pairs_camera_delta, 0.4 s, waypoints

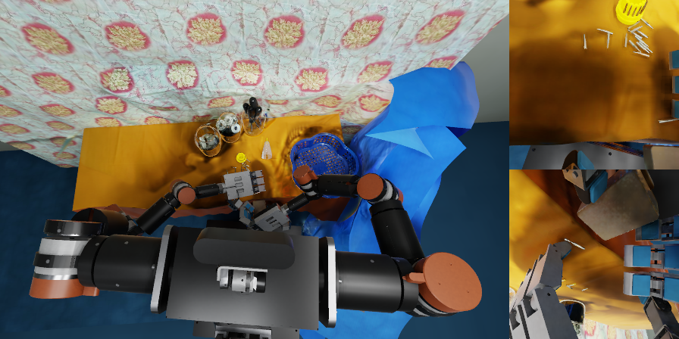R 28 181 1233, -25 -53 81, 97 -16 19, 41, tips -99 -59 140, -111 -128 142, -71 -124 130, -45 -140 127. L -69 115 1218, -36 16 92, 68 -63 37, 118, tips -105 42 145, -141 181 139, -113 199 138, -81 210 137. Camera 1238, 0 -31 -95

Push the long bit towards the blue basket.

R: position x=+0 y=-4 z=+1 rotation rx=+0.0 ry=+0.0 rz=+0.0 grip=-2 thumb thumb_x=-1 thumb_y=+0 thumb_z=+0 index index_x=+0 index_y=+0 index_z=+0 middle middle_x=+0 middle_y=-1 middle_z=+0 ring ring_x=+0 ring_y=+0 ring_z=+0 | L: position x=-1 y=+0 z=+0 rotation rx=+0.4 ry=+0.3 rz=+1.7 grip=+1 thumb thumb_x=+0 thumb_y=+0 thumb_z=+0 index index_x=+1 index_y=-1 index_z=+0 middle middle_x=+1 middle_y=-1 middle_z=+0 ring ring_x=+0 ring_y=+1 ring_z=+0
